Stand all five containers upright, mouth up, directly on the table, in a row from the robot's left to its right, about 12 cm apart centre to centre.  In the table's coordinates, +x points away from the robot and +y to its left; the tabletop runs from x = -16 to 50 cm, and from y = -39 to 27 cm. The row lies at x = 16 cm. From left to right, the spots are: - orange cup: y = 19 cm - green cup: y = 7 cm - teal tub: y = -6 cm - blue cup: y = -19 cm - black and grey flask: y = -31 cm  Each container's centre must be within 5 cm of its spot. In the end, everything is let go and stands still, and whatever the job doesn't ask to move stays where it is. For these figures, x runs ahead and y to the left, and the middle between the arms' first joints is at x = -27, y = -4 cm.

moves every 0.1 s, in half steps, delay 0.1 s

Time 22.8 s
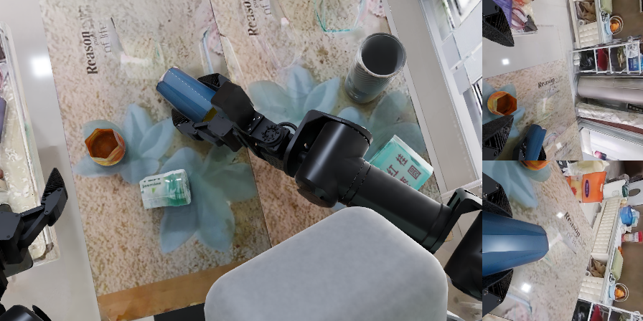C580 R471771331433554551561500579070e586712254 L417723290506556582600498495092e452713176

R542464516503482480490
R562450521504468472490
R584444534507460463490
R587450528504456454490
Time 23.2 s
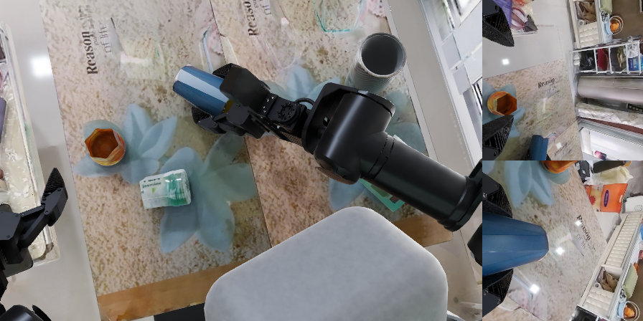C580 R487765333439571535538488592070e594702268 L417723290506556582600498495092e452713176

R584458524503456450490
R580460523503458450490
R577474515501460448490
R577480513502462446490
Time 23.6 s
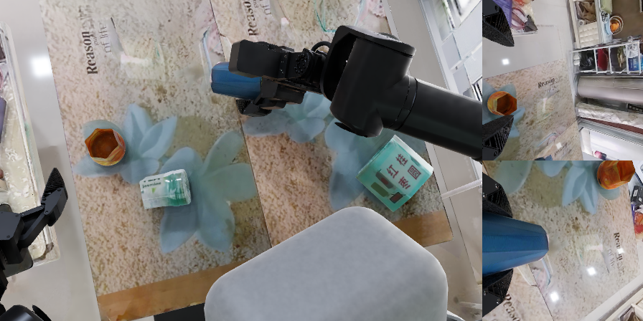C580 R503760334461590517503482598070e596684286 L417723290506556582600498495092e452713176

R574486508502464444490
R576492508502466442490
R566496501504466440490
R567500499507466438490
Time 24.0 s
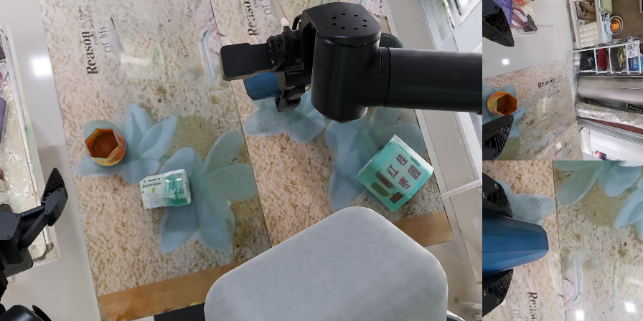C580 R516759334492599512476487596070e588670297 L417723290506556582600498495092e452713176

R561508494508468441490e421448529
R561512494510470441490e415462518
R548520489509474451490
R535520493509478461490
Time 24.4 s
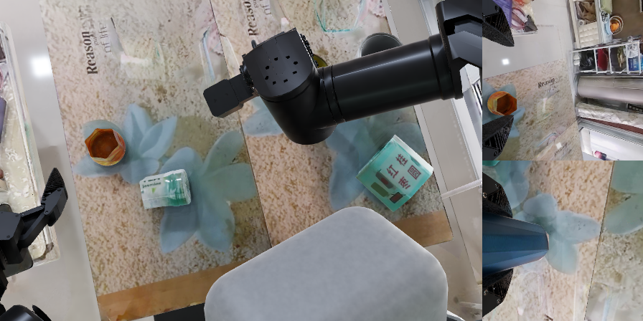C580 R527762330528594519453496588070e573661302 L417723290506556582600498495092e452713176

R525520497508488475490
R514520498504492484490
R508518503501496492490
R504518501
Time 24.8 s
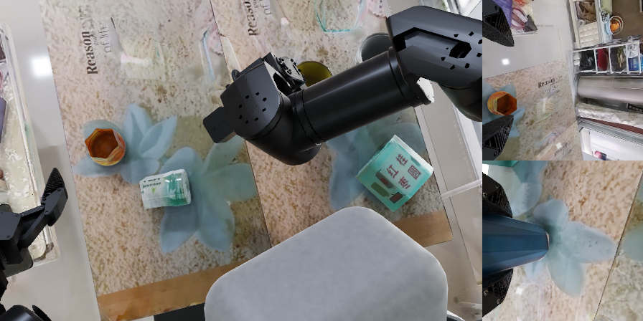C580 R530765330538589524447500585070e565661302 L417723290506556582600498495092e452713176

R502512502
R500510502
R500504502
Re506510497
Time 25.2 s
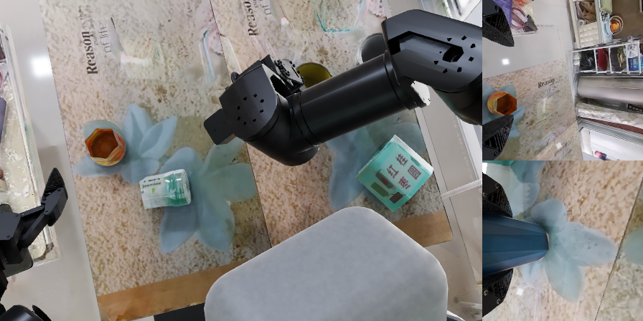C580 R531767330539589523447501585070e564662301 L417723290506556582600498495092e452713176

Re506510497
R500504498
hold
hold
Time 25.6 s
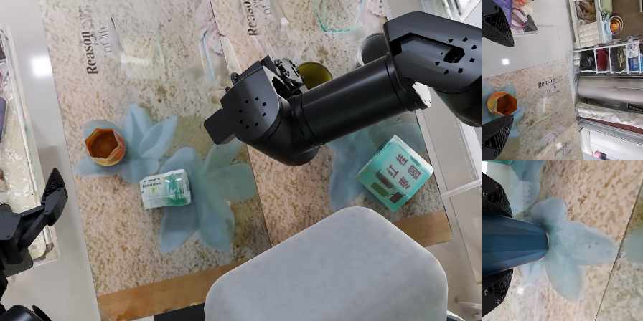C580 R531767330539589524447500585070e565663301 L417723290506556582600498495092e452713176

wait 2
R500500500500500500524 L510510499498508502500
R500498500500500500524 L518518499498516502500
R498488500500500500521 L533534495493534505500
R496478499500500500511 L542546492491550509500
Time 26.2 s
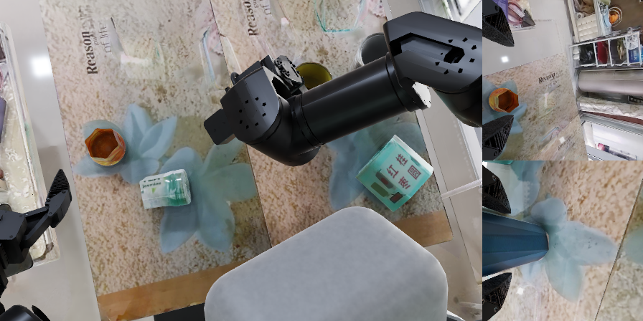C580 R530766330539589524447501585091e565661301 L423726290519558579597501477092e445710173

R490452497 L544554490486558510500e408460467
R487430494 L548558489486560510500e402458482
R478404495 L552558487486562512500
R475390492 L559560484486562512500
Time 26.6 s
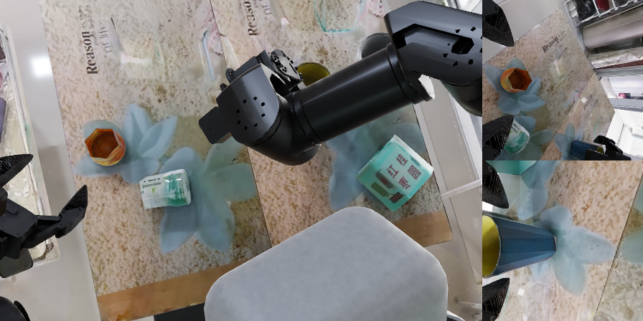C580 R529754328540589523448502585093e564655303 L432735289542565563581504442092e432704171

R475396494e499438506 L562560486486562512500
R477410495e499450504 L566560487488562512500
R486442496 L568562487488562512500
R490462501 L570566488488562512500
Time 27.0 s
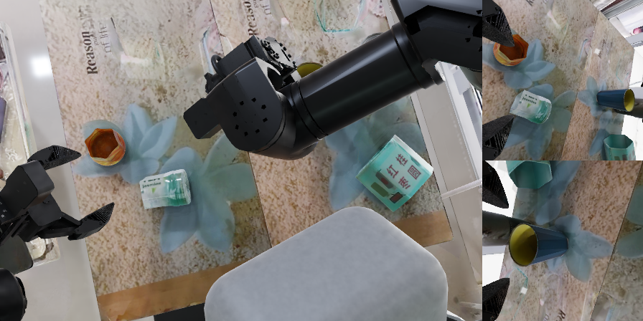C580 R524737326539589523447501585093e564645304 L446747286558573535548504412092e418699178

R496482501 L564560489490554511500
R498492502 L558554490491546509500
L541538494493530505500
L526526500496518501500
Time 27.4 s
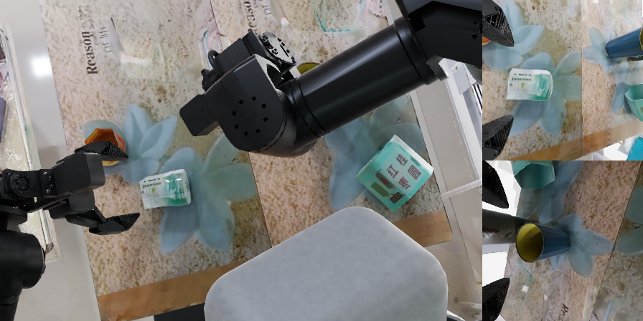C580 R524735326539589524447501585093e564642304 L457757284561578511518500402092e412698189

L512514500498508502500
L506504501
hold
hold
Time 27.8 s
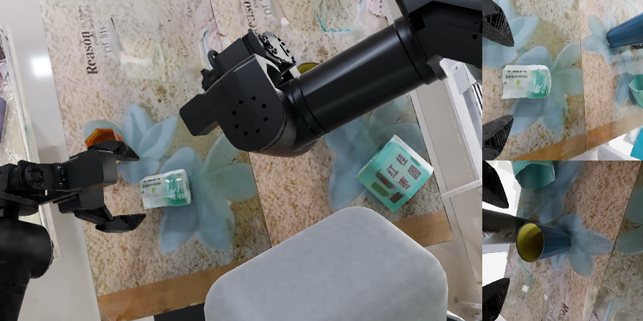C580 R524735326539589524447500585093e564642304 L458759284561579509515500401092e412698193

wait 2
L510512501
L520524501
L538546501
L550562505
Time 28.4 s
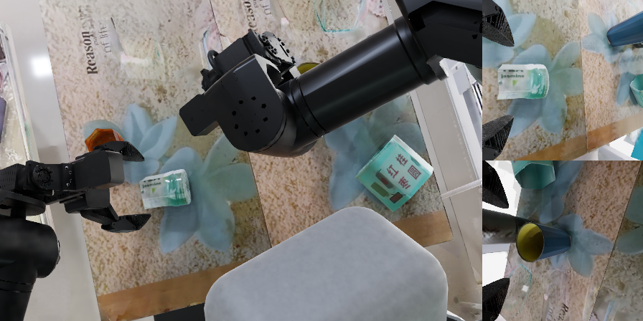C580 R524735326539589524447500585093e564642304 L462763285560579509515500401092e414700193

L550558503
L540548504
L524532503
L516520502
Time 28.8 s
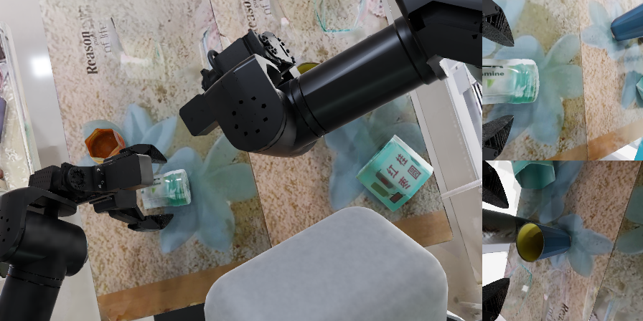C580 R524735326539589524447500585093e564642304 L470773285561579508514499401092e419704195

L508510503500500500460
L504504503500500500460
L500502500502500500460
L500502500502500500460
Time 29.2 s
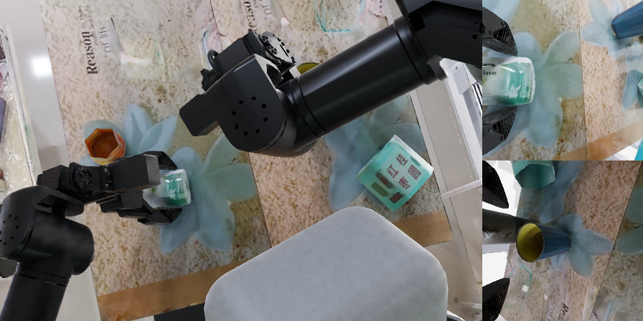C580 R524735326539589524447500585093e564642304 L471774286561579508514500401064e420705196

L498502500500500500460
L498502500500500500460
L498502500500498500460
hold
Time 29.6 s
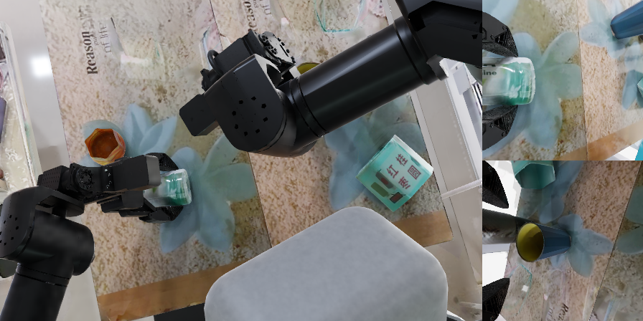C580 R524735326539589524447500585093e564642304 L471774286561579509514500401064e419705196

L496492501502502502490
L495482505505506507490
L490474515514516518490
L489470523520524527490
L490472527526532534490
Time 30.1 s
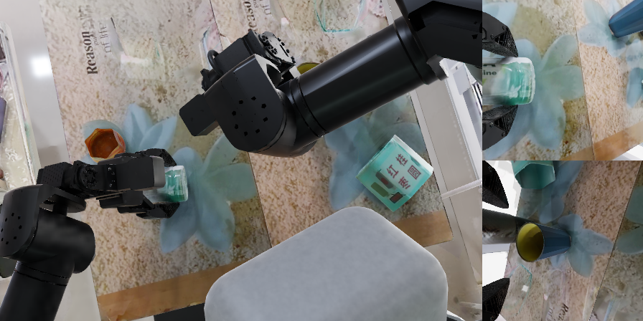C580 R524735326539589524447500585093e564642304 L469770288552585510504510401064e417703198

L492476529529536538490
L494482529531538539490
L494486527531538539490
L494492529531538539490
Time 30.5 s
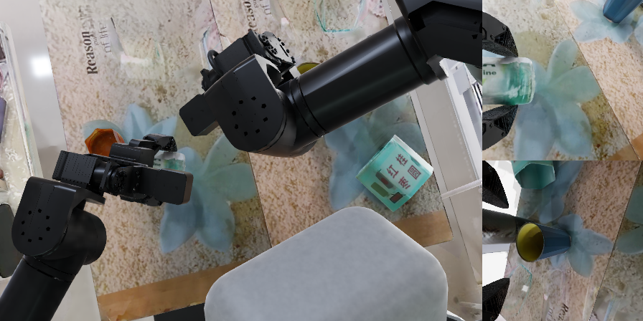C580 R524735326539589524447500585093e564642304 L467766295530593520474528408064e414701202

L496492530531538539490
L496494528531536539490
L498496528531536539490
L500500526529536538490
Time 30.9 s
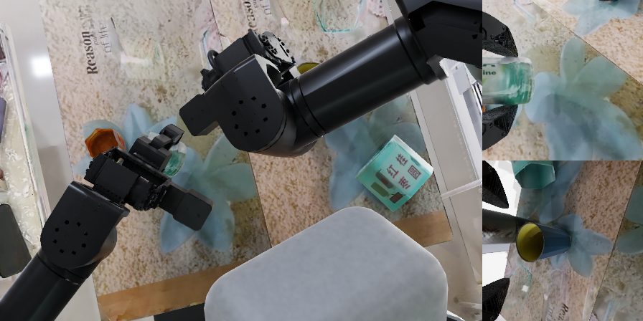C580 R524735326539589524447500585093e564642304 L465765302510593537442535426064e412699205

L500502526529536538490
L500506526531538539490
L498508526531538537490
L497514524529536536490
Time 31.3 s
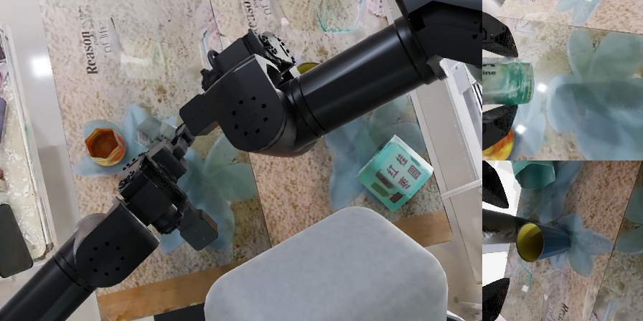C580 R524735326539589524447500585093e564642304 L465764310497580560414528457064e411698207

L497516524527536538490
L499520522527536538490
L499520522527536536490
L498526516522530531490
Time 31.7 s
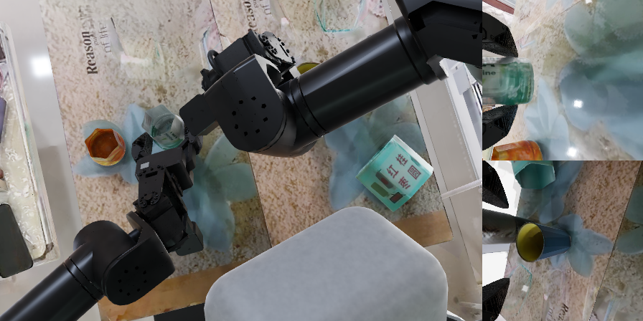C580 R524735326539589524447500585093e564642304 L465766315495566575402513482064e411698207

L496528512517524525490
L497526508510516516490
L499522504505510509490
L502520502503504505490
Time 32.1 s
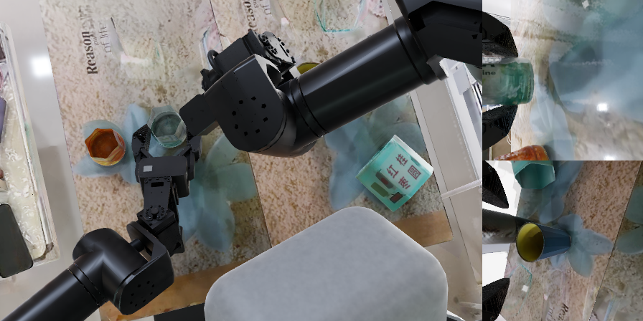C580 R524735326539589524447500585093e564642304 L465770318497557582400500496064e412698207

L500524500
L500522498
L501518496
L500510498
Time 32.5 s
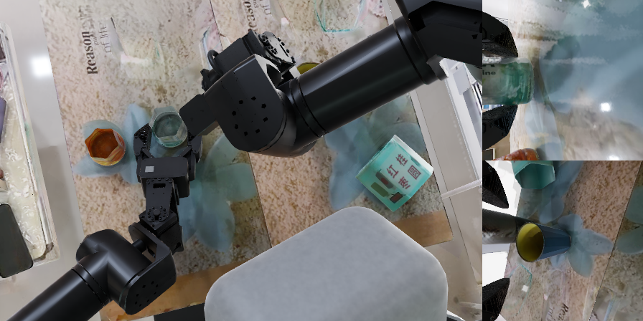C580 R524735326539589524447500585093e564642304 L465773318496557582400500496064e413699207

L501506496
L501504496
L500504498
L500504498
L500504498
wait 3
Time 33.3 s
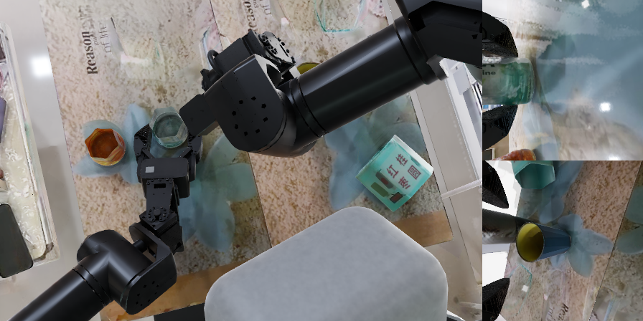C580 R524735326539589524447500585093e564642304 L465774318497557582400500496064e413700207

hold
hold
R512498504 L500498500500500500529
R523494507 L500498500500500500529
R542488518499496510500 L499488496500500500526
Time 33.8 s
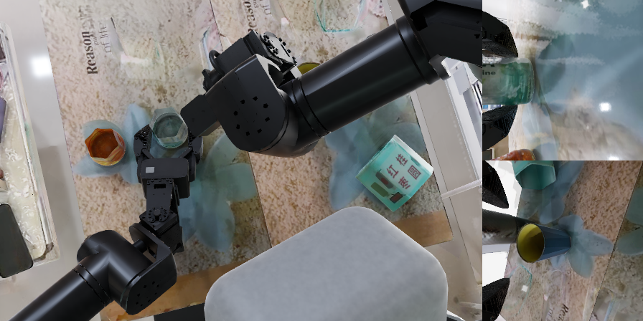C580 R526734327539589523447501585093e569642304 L465774318497557582400500496079e412699207

R551484525499492518500 L499478490500500500513
R554494518507494519500 L497450475
R544508502514492516500 L497428463
R533514493507494507500 L508400457501502496500
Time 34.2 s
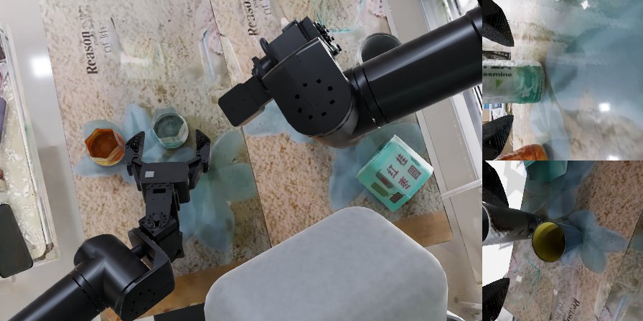C580 R535732331525592531443489581093e584641304 L466765313497557582400500496092e409695205

R529510494 L517388452497506494500
R514502502 L557410480489520476460
R508500503 L594438507483532459460
L599456526484534453460
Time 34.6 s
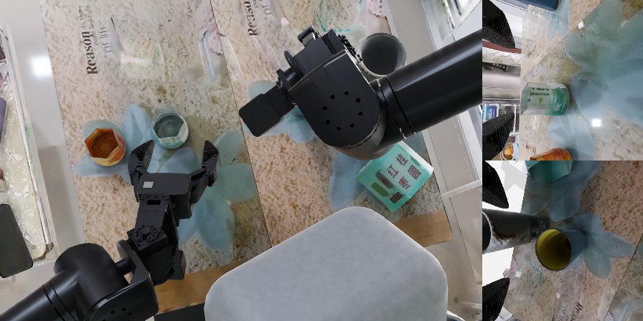C580 R538734330525592531442489581093e589641303 L479750307519564575402519509071e402688205

L595470525484532453465
L596488521482530453480
L598494518483528451489
L597500514481524449500
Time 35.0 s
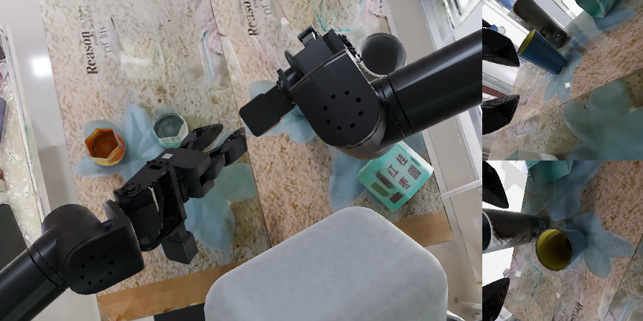C580 R538734330525592531442489581093e589642303 L501747309558558557420554525037e405690212

Re504510499 L596506509481524449500
Re504512499 L598512506479522449500
R501504496 L599516500475520448500
L602518496473520448500
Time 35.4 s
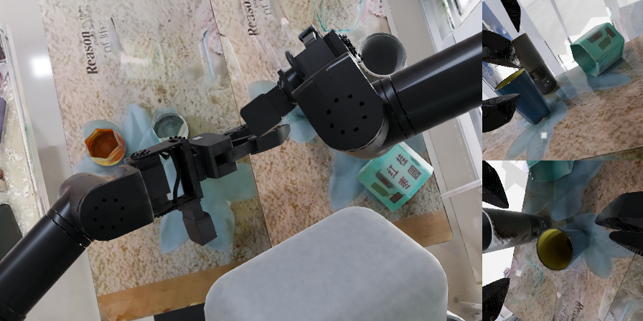C580 R539734330525592531442489580093e590642303 L522747308585537537452584525037e416697223

L600522494471520449500
L594524491470516455500
L590524490469514459500
L574520490474512468500
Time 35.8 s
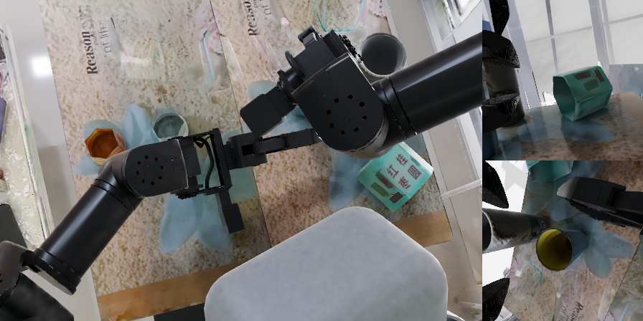C580 R539734330525592531442489581093e590643303 L541751306597510520487599510037e433703235

L560516492481510477500
L539510495488506488500
L529508496493504495500
L512502498
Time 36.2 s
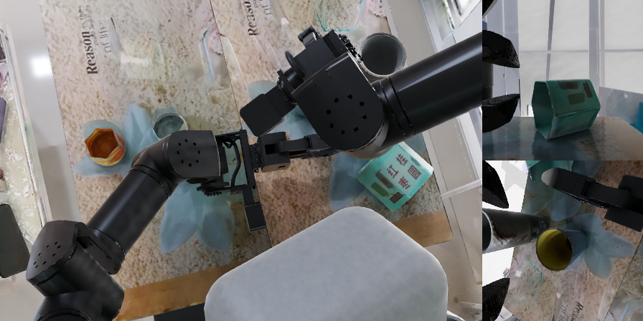C580 R539734330525592531442489581093e590643303 L550753304599501515499600500037e446704242

L504502501
hold
hold
hold
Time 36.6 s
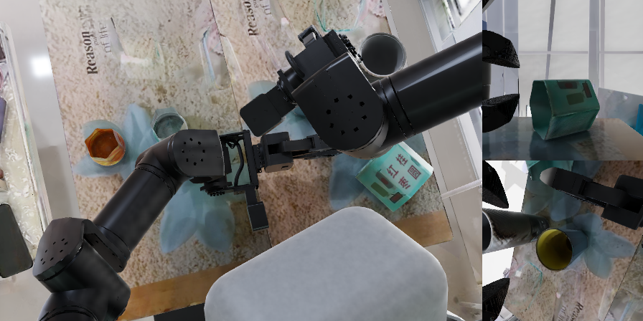C580 R539734330525592531442489581093e590643303 L551753304599500515500600500037e448704243

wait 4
L511498495
L523498493
L544496488
L557496486
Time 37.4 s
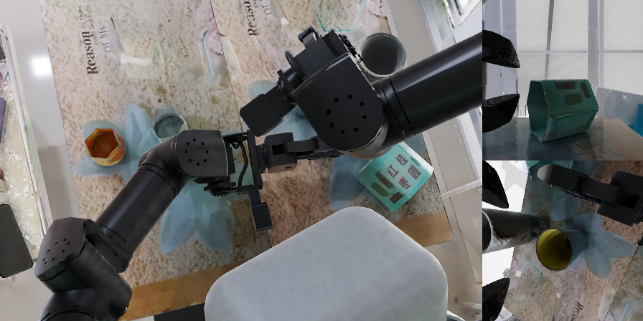C580 R539734330525592531442489581093e590643303 L556753303599501514499600500037e450705242

L553496485
L544498488
L527500492
L519502493
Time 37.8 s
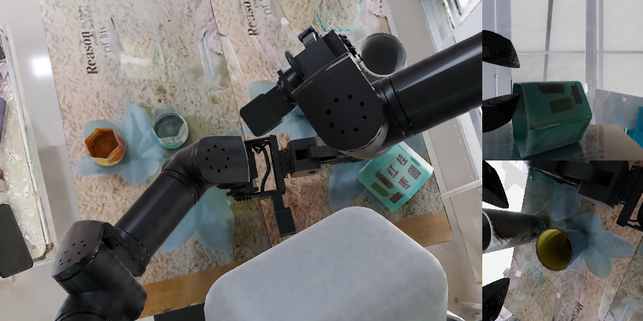C580 R539734330525592531442489581093e590643303 L564752301599500514500600500037e453706242

L508502497500500500463
L506502497500500500463e497494510
L502504498498500500473e495494507
L497506495500502502492
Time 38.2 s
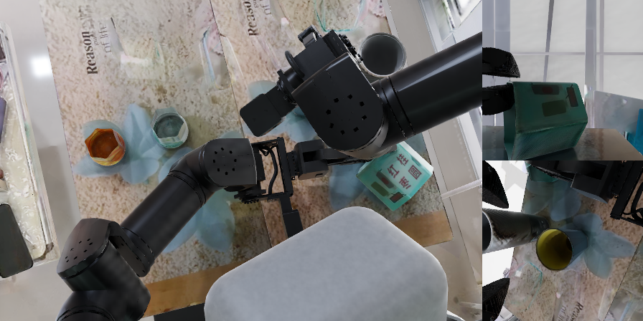C580 R539734330525592531442489581093e590643303 L565752300599500514500600500002e454706242

L496502501
hold
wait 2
L496490501
L494480499502500500498
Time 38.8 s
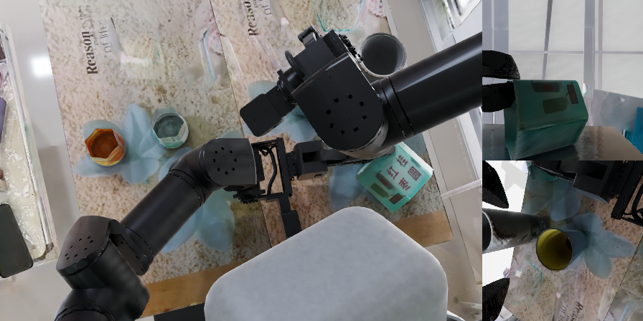C580 R539734330525592531442489581093e590643303 L565753300599501514499600500002e452705242

L471458492511506506498
L452442481521514511498
L416442480533516523498
L396448479542518534498
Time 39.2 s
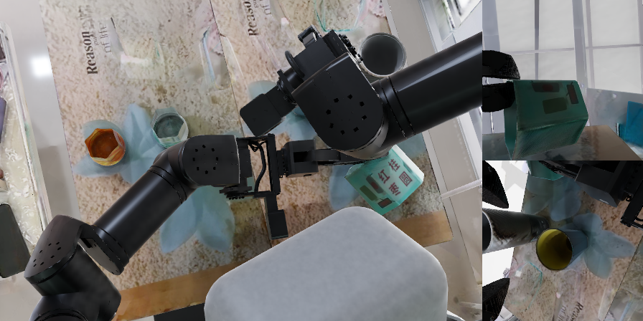C580 R539734330525592531442489581093e590643303 L556744296599509506490599514002e439702240

L387466482543512542498
L394474489544506545498
L404484495544502545498
L411490504544498545498
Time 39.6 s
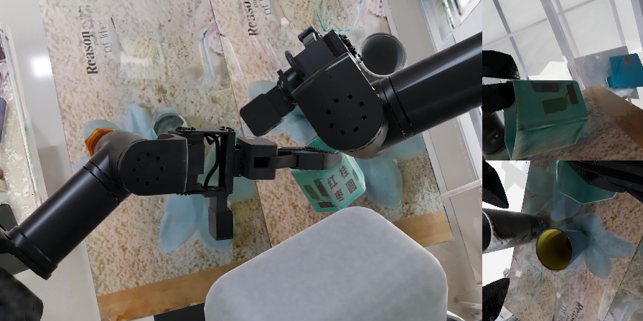C580 R539734330525592531442489581093e590643303 L535741294592539508461582543002e418693235

L419498515547492543498
L425502520547490541498
L434510527547490539498
L439518532547490537498
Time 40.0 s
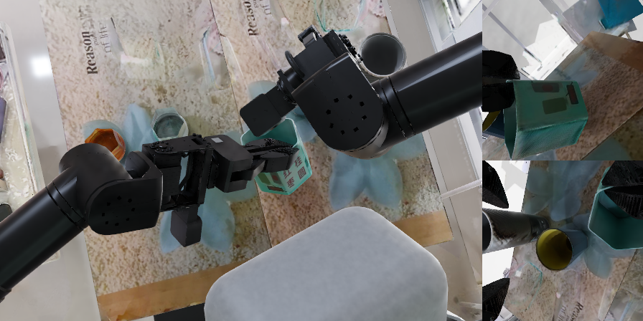C580 R539734330525592531442489581093e590643303 L518742300574560531437546562002e407687229

L452530544546488535498
L459538551544488532498
L479544552535492525498
L494548546528494518498
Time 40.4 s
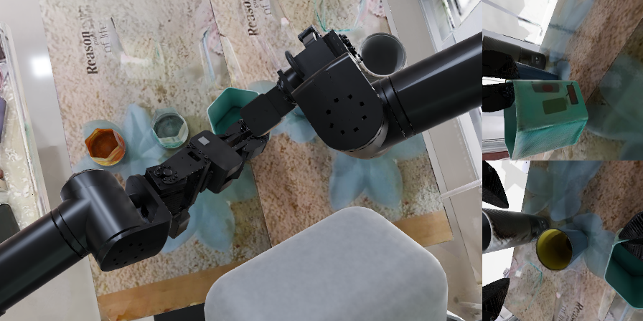C580 R539734330525592531442489581093e590643303 L508750313554560558424505565002e407688225

L502540533515496510498
L502534512506498503498
L503520505
L502520498
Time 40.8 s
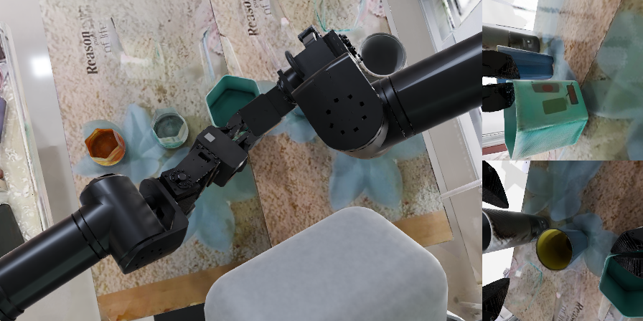C580 R539734330525592531442489581093e590643303 L508756316551559563423499564002e410691226

L505514497
L504508499
L504504499
L504502499
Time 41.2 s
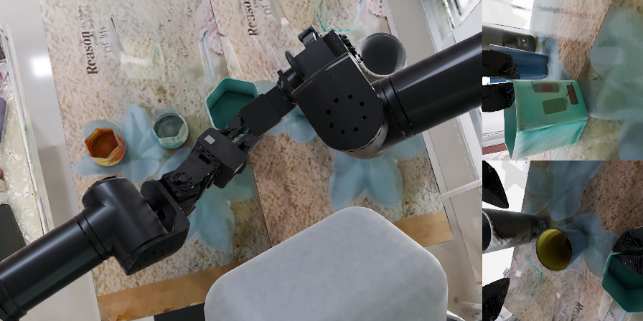C580 R539734330525592531442489581093e590643303 L508757316551559562423499564002e410692226

hold
hold
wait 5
L500500500500500500534
L498498500500500500534
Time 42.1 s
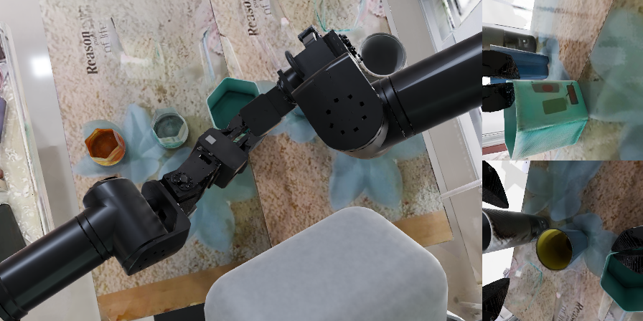C580 R539734330525592531442489581093e590643303 L508758316552558562423500564007e410692226

L496488499500500500528
L494476499500500500511
L485448492
L475426488
